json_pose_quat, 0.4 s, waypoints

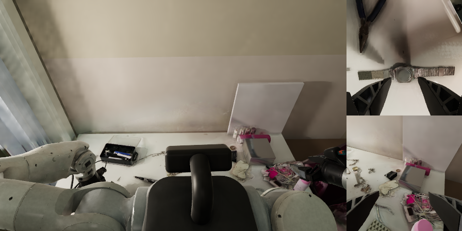R 252 -405 245, 76 30 -58, 38 -93 1, 80. L 266 379 41, -1 2 -100, -81 59 2, 43. Camera -191 43 876, 75 1 -67, -1 -100 -1
{"right": {"position": [0.252, -0.405, 0.245], "rotation": [0.085, -0.872, -0.171, -0.450], "gripper": 0.080}, "left": {"position": [0.266, 0.379, 0.041], "rotation": [0.000, -0.455, 0.890, 0.010], "gripper": 0.043}}

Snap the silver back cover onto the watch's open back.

{"left": {"position": [0.265, 0.378, 0.065], "rotation": [0.001, -0.456, 0.890, 0.008], "gripper": 0.044}}
